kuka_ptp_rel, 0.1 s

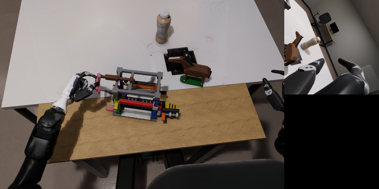R joints -10 -66 23 -23 5 6 -53, 427 -341 316, 85 52 -1, 25 -38 89, 26, tips -1 92 171, -1 139 178, -14 100 120, -32 100 120, -50 102 118. L joints -30 42 -20 3 -34 11 -6, 516 193 205, 21 -98 0, 98 21 2, 15, tips -1 104 162, -4 139 173, 7 102 116, 26 106 115, 44 111 111. Camera 117 64 872, 44 -3 -90, -8 -100 0

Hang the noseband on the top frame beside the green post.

R: GRIP(28.7)
L: PTP_REL {A1 -0.03, A2 0.13, A3 -0.46, A4 0.24, A5 -0.12, A6 -0.47, A7 0.17}
L: GRIP(0.0)
